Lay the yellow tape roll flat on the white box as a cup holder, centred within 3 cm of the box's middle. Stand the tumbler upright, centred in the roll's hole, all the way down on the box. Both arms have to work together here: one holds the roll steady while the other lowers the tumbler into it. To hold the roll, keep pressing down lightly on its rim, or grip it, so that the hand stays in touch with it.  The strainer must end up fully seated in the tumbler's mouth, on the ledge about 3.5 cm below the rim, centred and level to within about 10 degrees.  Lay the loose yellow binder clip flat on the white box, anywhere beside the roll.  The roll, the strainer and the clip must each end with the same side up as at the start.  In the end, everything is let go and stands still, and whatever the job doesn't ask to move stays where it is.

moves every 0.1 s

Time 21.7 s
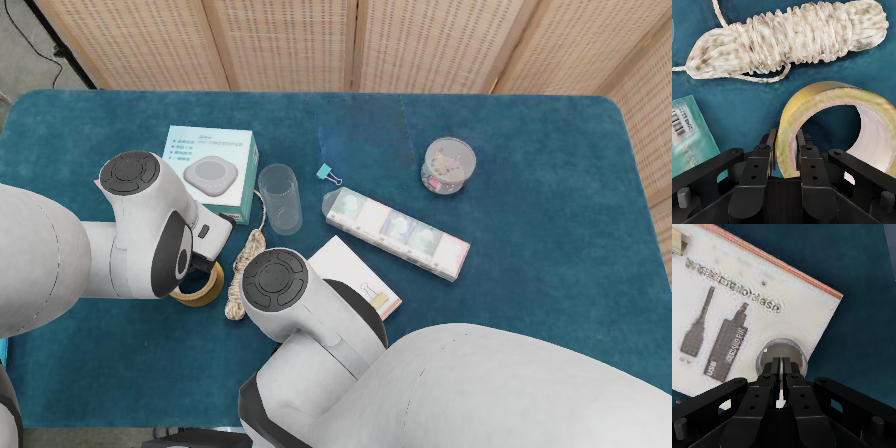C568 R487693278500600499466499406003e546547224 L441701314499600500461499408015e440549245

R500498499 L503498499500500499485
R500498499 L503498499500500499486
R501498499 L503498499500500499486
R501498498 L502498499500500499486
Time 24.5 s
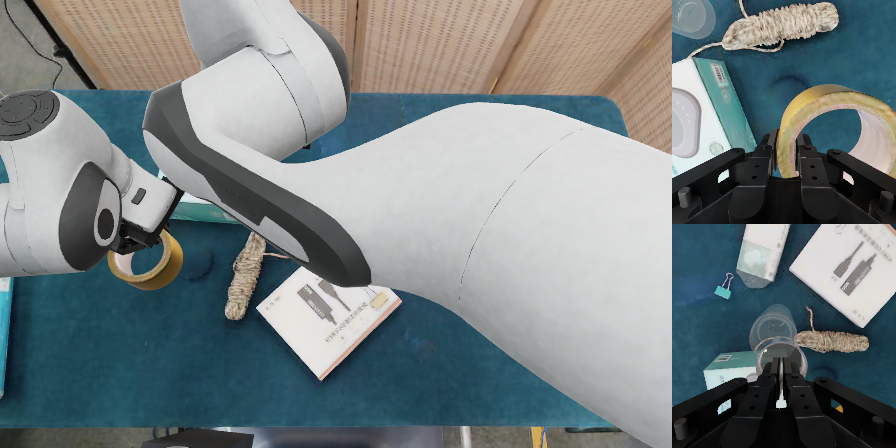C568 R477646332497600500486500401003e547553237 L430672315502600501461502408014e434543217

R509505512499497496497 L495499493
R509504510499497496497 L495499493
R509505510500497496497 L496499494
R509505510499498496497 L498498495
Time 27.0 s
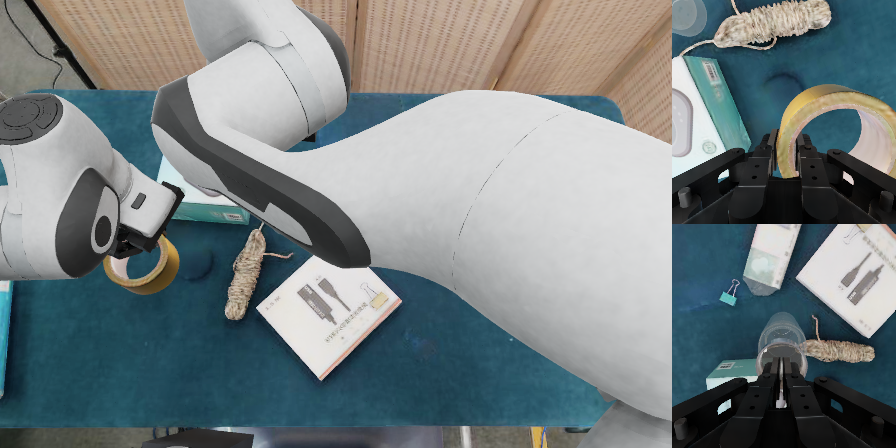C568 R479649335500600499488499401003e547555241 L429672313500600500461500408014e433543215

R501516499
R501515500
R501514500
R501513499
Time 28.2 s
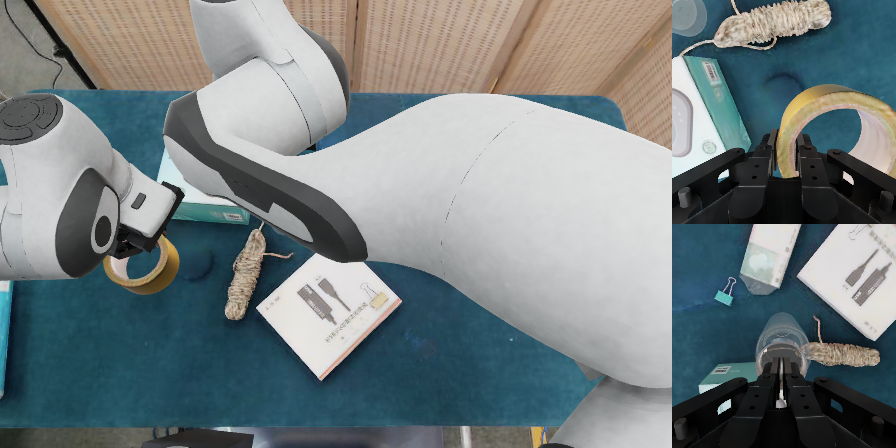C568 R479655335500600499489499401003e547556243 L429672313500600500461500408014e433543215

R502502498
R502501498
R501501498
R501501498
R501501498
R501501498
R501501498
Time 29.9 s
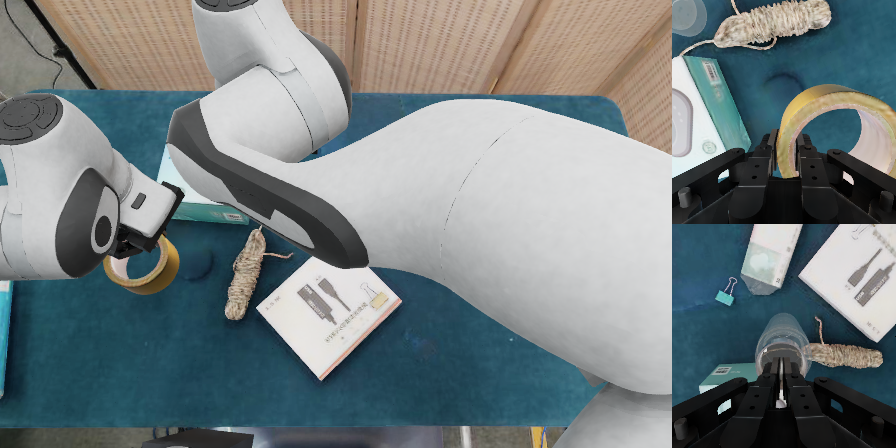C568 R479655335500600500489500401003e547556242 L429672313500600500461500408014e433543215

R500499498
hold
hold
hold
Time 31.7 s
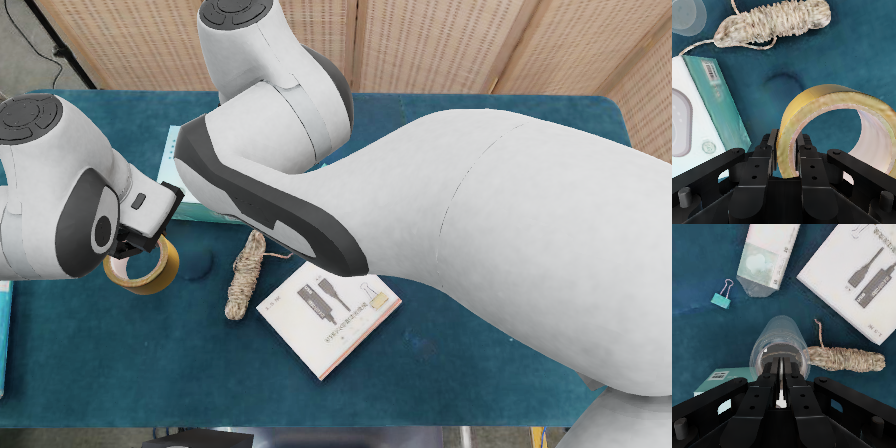C568 R480659334500600501488501401003e547556242 L429672313500600500461500408014e433543215

R498515503
R498515503
R497515503
R497515503
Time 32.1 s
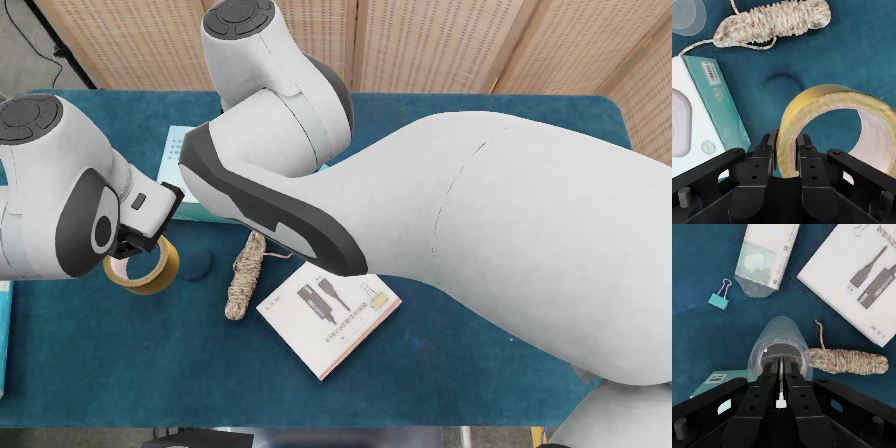C568 R480662334500600501488501401003e546556243 L429672313500600500461500408014e433543216

R497515504
R498514504
R498512503
R498510502
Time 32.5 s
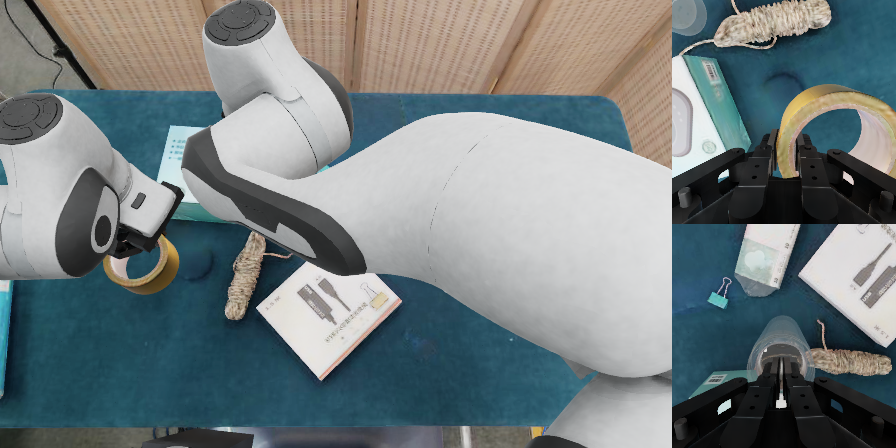C568 R480663334500600501488501401003e546557244 L429672313500600500461500408014e433543216

R498510502
R498510502
R499510502
R499510502
R499510502
R499510502
R499510502
R499510502
R499510502498500500514
R499510502498500500512
R499510502498500500512
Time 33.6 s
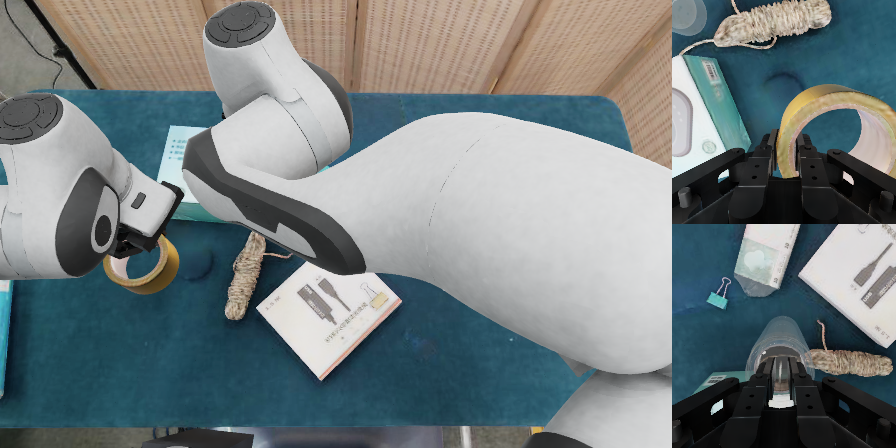C568 R480664334500600501488501401014e546557244 L429672313500600500461500408014e433543216

R498508502
R498503502
R498502502
R498503502
R498503502
R498502502
R498502502
R498502502
R498496502
R498489502
R497485502499500500516
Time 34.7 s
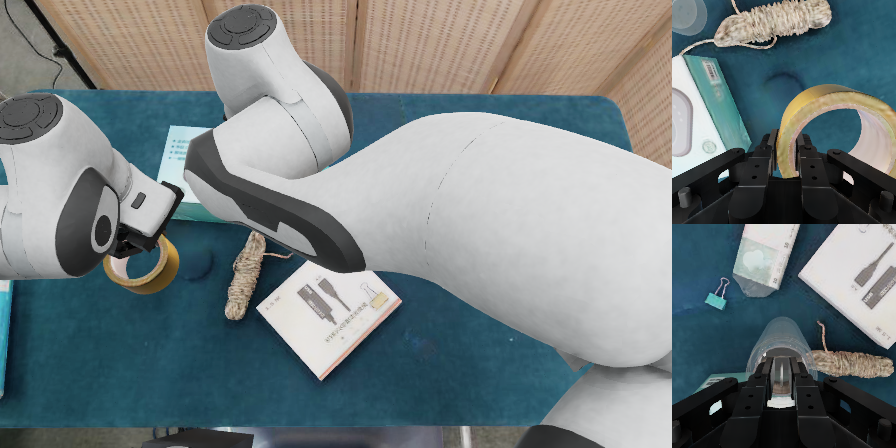C568 R480665334500600501488501401015e546557245 L429672313500600500461500408014e433543216

R497482502499500500516
R497482501499500500538
R497483501499500500535
R497484501499500500540
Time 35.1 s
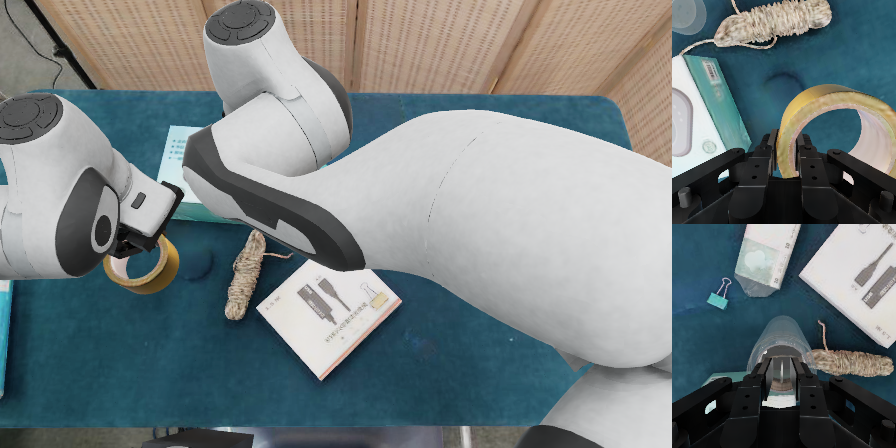C568 R480664335500600500488501401020e546557245 L429672313500600500461500408014e433543216

R497484500499500500540
R497492500499500500540
R497500500499500500540
R497509500499500500540
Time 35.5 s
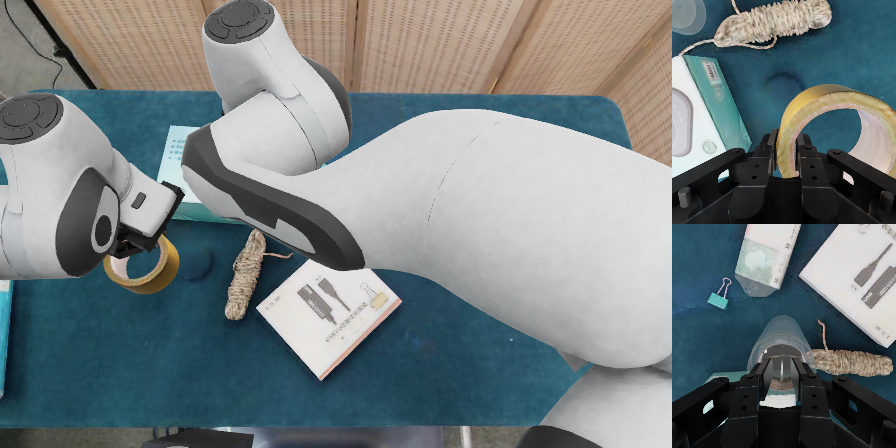C568 R480664335500600500488500401021e546557245 L429672313500600500461500408014e433543216

R497518500499500500540
R497518500499500500540
R497518500499500500540
R497518500499500501540
R497518500499500501540
R497518500499500501540
R497518500499500501540
R497518500499500501540
R497518500499500501540
R498510500499500501540
R499502500499500501540
R499502500499500501492
R499502500499500501492
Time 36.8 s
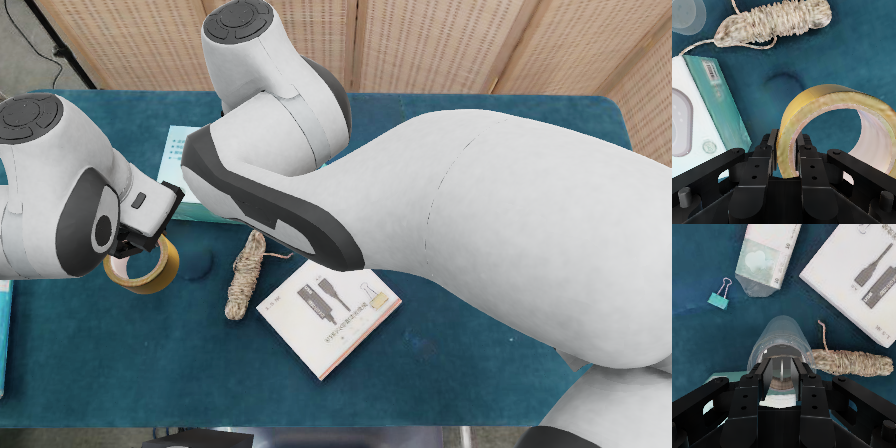C568 R480664335501600501488501401021e546557245 L429672313500600500461500408014e433543216

R499502500499500501492
R499502500
R499502500
R499502500
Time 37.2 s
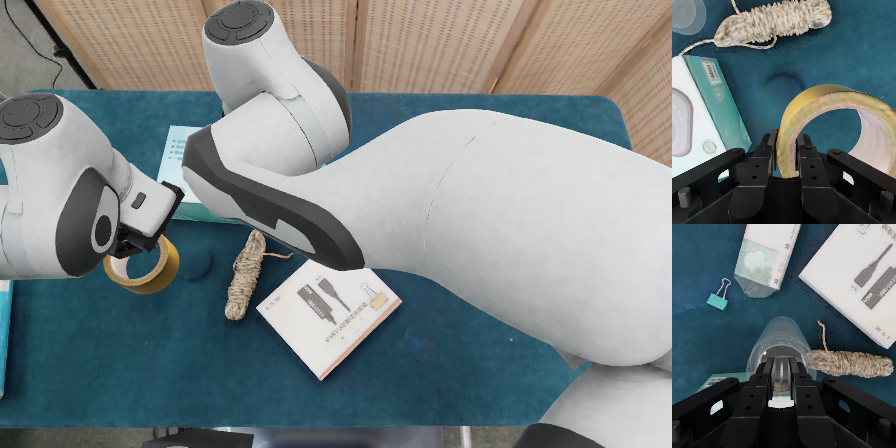C568 R480665334501600500488500401013e546557245 L429672313500600500461500408014e433543216

R498500501
R498497501
R497496501
R497496501
R497496501
R497496501
R497496501
R498496501
R498496500
R498489500
R498481500
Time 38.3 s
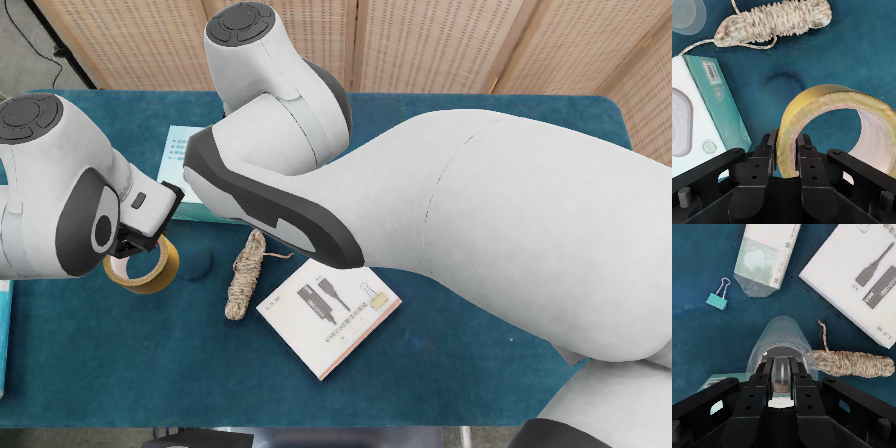C568 R480665335500600500488500401013e546558245 L429672313500600500461500408014e433543216

R498475500
R499471498
R501475496
R501482494
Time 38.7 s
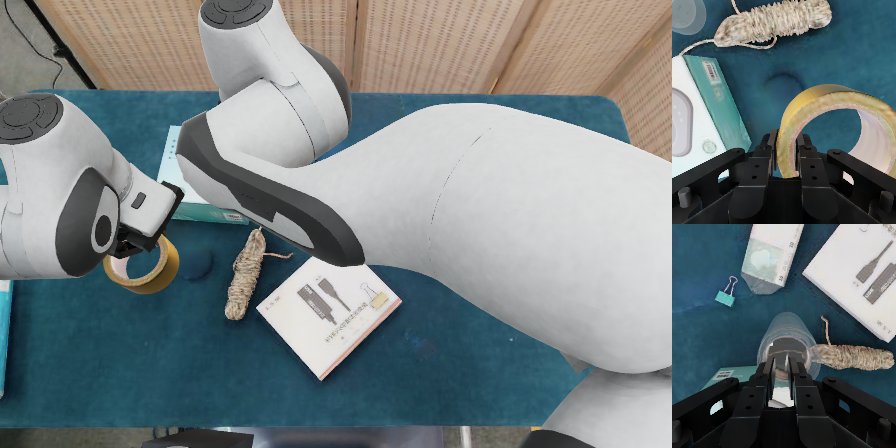C568 R479660336500600502487502401013e546557244 L429672313500600500461500408014e433543216

R501488493
R501492493
R501493493
R501493493
R501493493
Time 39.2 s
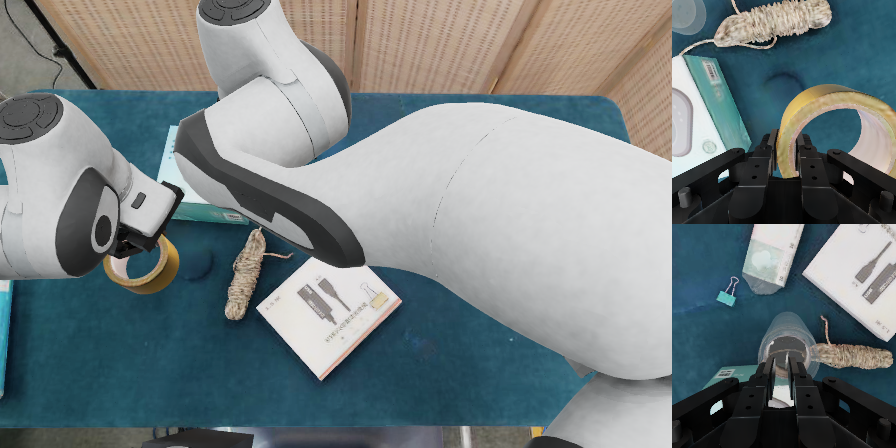C568 R479659336500600502487502401013e546557244 L429672313500600500461500408014e433543216

R501493493
R501493494
R501494496
R501496498
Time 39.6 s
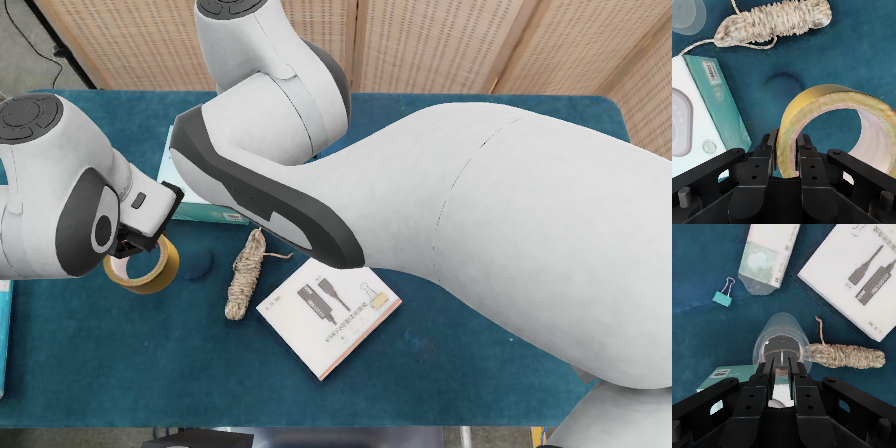C568 R479657335500600500487500401013e546556243 L429672313500600500461500408014e433543216

hold
hold
hold
hold
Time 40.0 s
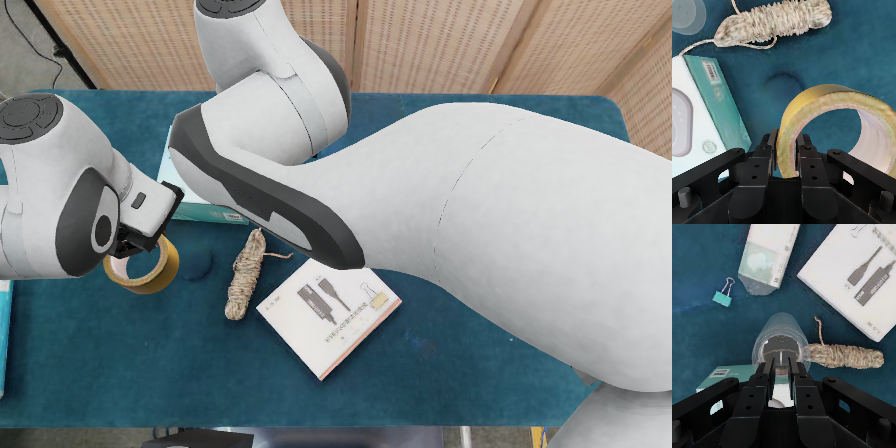C568 R479657335500600500488500401013e546556243 L429672313500600500461500408014e433543216

R501501500500500500540
R501501500500500500540
R501501500500500500540
R501501500500500500540
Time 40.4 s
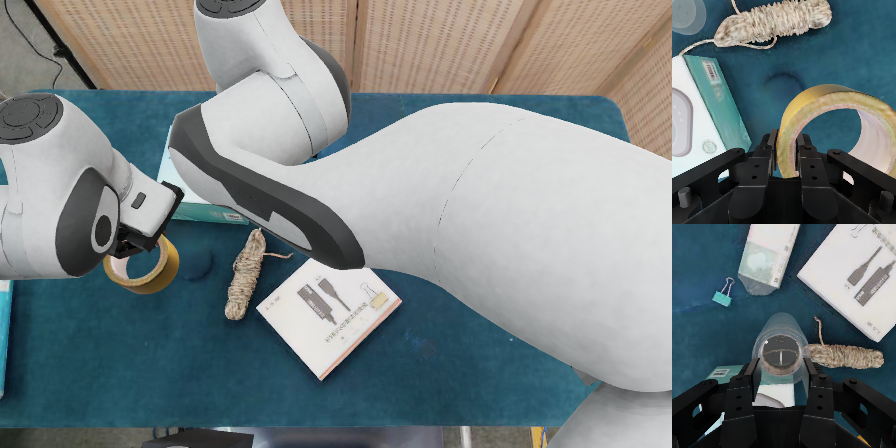C568 R479657335500600500488500401043e546556243 L429672313500600500461500408014e433543216

R501501500500500500540
R501501500500500500536
R501501500500500500524
R501501500500500500512
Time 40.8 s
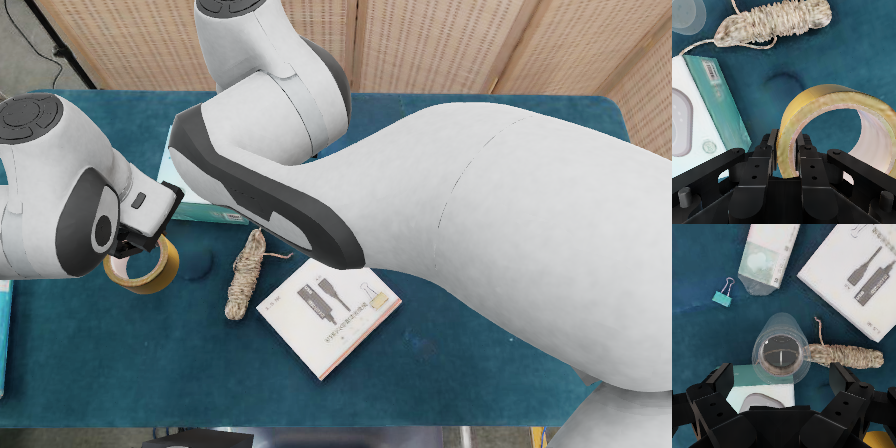C568 R479657335500600500488500401085e546556243 L429672313500600500461500408014e433543216

hold
hold
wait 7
R500509501
R500518501
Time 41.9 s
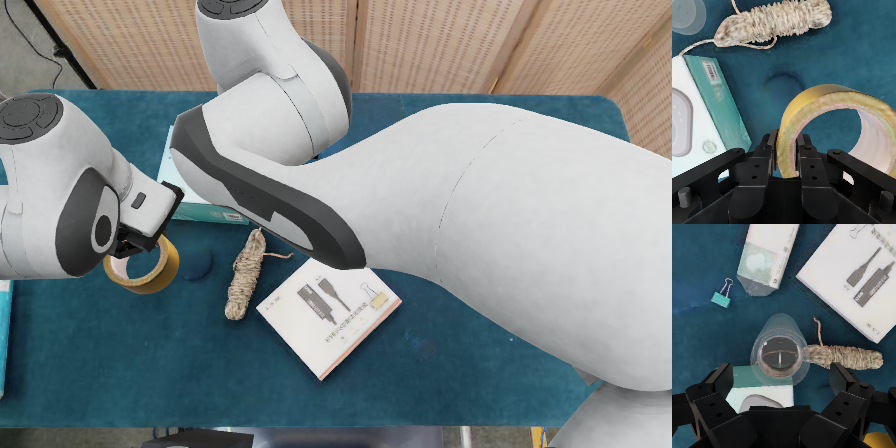C568 R480658334500600499488499401085e546556243 L429672313500600500461500408014e433543216

R500526502
R499533504
R498529506
R499523507
